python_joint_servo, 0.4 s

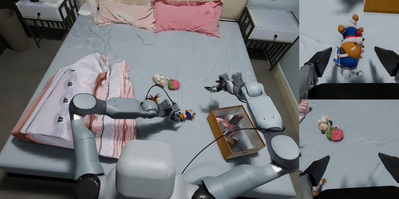R joints -114 -33 68 70 92 -22 -38, 685 -355 201, 62 46 -64, 60 -80 0, 96. L joints 139 70 -92 -96 -103 17 -4, 517 -186 63, 30 -70 -65, -92 -40 0, 80. Camera -95 -9 1115, 56 3 -83, 8 -100 2
right.servo_j([-1.990, -0.578, 1.190, 1.222, 1.611, -0.388, -0.672])
right.gripper.move(0.096)
left.servo_j([2.432, 1.215, -1.607, -1.679, -1.790, 0.290, -0.065])
left.gripper.move(0.080)

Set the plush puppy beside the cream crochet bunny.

left.servo_j([2.474, 1.257, -1.599, -1.630, -1.776, 0.267, -0.072])
